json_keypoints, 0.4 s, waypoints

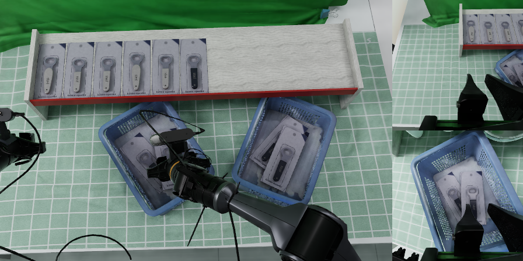R 302 61 70, 41 20 -89, 20 -97 -12, 41. L 324 385 198, 56 2 -83, 1 -100 -2, 33. Camera 28 11 1024, 35 -1 -94, -2 -100 0
{"right": {"points": [252.7, 37.3, 176.5, 296.0, 90.3, 73.4, 308.1, 31.3, 66.0]}, "left": {"points": [257.0, 383.0, 297.5, 324.3, 358.5, 197.6, 323.9, 411.8, 198.4]}}

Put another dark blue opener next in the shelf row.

{"right": {"points": [252.0, 37.4, 165.8, 295.3, 89.3, 62.2, 307.7, 31.1, 55.5]}, "left": {"points": [254.2, 387.5, 297.0, 320.6, 360.1, 197.1, 320.5, 414.1, 196.8]}}
